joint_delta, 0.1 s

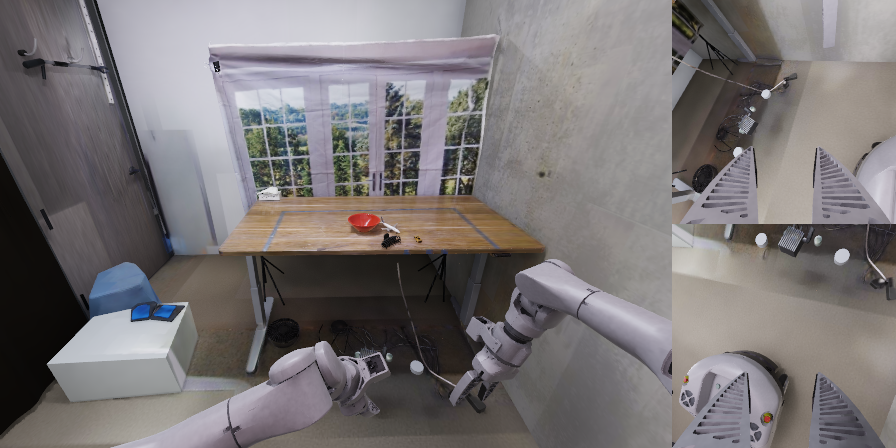R joints -7 -48 -47 -70 47 -79 28, 499 -316 -104, 1 25 -97, 27 -93 -24, 85. L joints 27 29 59 -120 9 73 -27, 488 -47 -60, 44 -34 -83, -88 -32 -34, 77. Base. Camera 41 26 616, 91 0 -42, 0 -100 -1

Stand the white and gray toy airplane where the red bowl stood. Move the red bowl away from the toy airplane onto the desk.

R672516269585622500466489 L352499641505537478441492 B500500500
